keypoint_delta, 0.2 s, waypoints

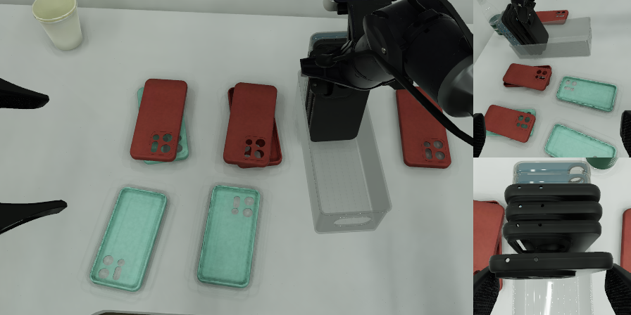R 151 519 428, -1 88 47, 100 -1 5, 78. L -180 390 231, 72 59 37, 25 27 -93, 98. Camera 691, 0 86 50, 100 0 0

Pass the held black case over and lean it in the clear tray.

R500517505513503496492502493 L500501500502500495500499504
